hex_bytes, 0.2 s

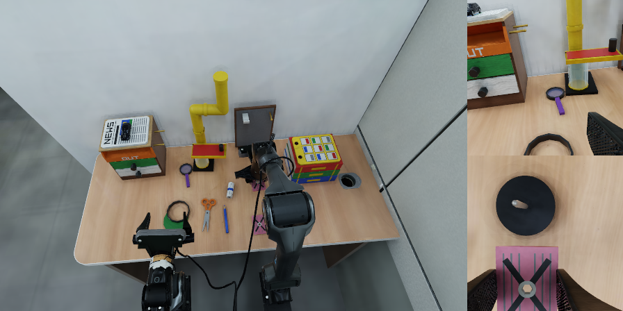R 68 847 459, -2 99 14, 99 0 16, 47. L -214 756 285, -9 24 97, 99 12 6, 99. Camera 916, -2 83 55, 100 2 0

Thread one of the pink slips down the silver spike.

8BC7E37147F07F684D937800800800800800800000
